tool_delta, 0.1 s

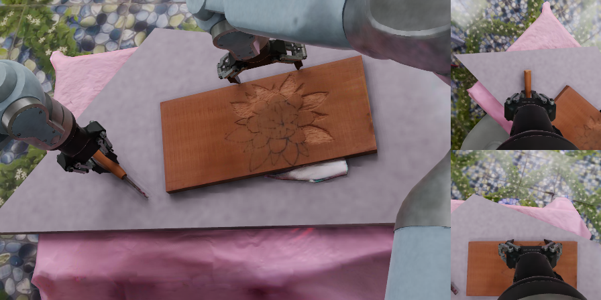R -164 844 470, -2 99 14, 99 1 11, 104. L -457 834 326, 0 100 1, 71 -1 70, 20. Camera 875, -26 90 36, 96 28 0

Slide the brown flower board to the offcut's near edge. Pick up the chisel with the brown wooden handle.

R479505499499496505500 L497499503501499500480
